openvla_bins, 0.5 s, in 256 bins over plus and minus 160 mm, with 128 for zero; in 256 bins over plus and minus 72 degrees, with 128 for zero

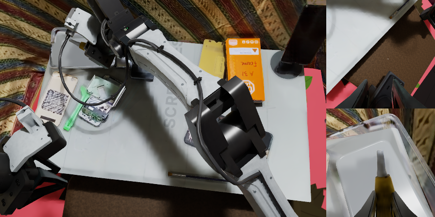R -187 -155 710, -64 -2 77, 35 -90 27, 19. L -185 117 472, 54 25 80, 58 58 -57, 30. Camera 663, -1 -28 -96

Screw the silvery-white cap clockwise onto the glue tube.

128 128 127 129 128 128 83 128 128 128 128 128 128 77
